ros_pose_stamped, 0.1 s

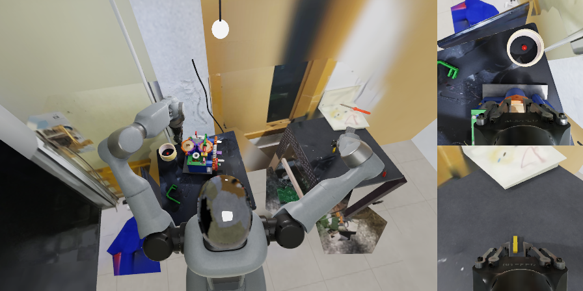R 515 -733 53, 42 -31 -85, -52 -85 5, 25. L 551 191 169, -1 1 -100, 99 -12 -1, 22. Camera -173 16 1247, 54 -3 -84, -8 -100 -2
right_pose: {position: {x: 0.5153, y: -0.7326, z: 0.0534}, orientation: {x: 0.928, y: -0.255, z: 0.253, w: 0.096}}
right_gripper: {position: 0.0248}
left_pose: {position: {x: 0.5514, y: 0.1912, z: 0.1690}, orientation: {x: -0.749, y: -0.663, z: -0.002, w: 0.007}}
left_gripper: {position: 0.0215}

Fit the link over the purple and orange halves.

right_pose: {position: {x: 0.5119, y: -0.7306, z: 0.0355}, orientation: {x: 0.916, y: -0.253, z: 0.294, w: 0.104}}
right_gripper: {position: 0.0229}
left_gripper: {position: 0.0048}
